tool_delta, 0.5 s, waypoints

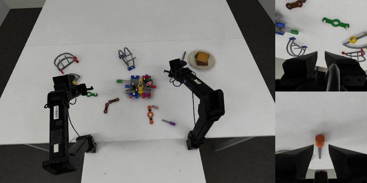R 248 870 614, 22 78 59, -94 0 35, 32. L -309 735 431, 13 75 65, -98 20 -4, 17. Camera 908, -2 87 49, 100 2 0

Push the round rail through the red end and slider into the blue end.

R500500530500500500501 L500500500500500500501
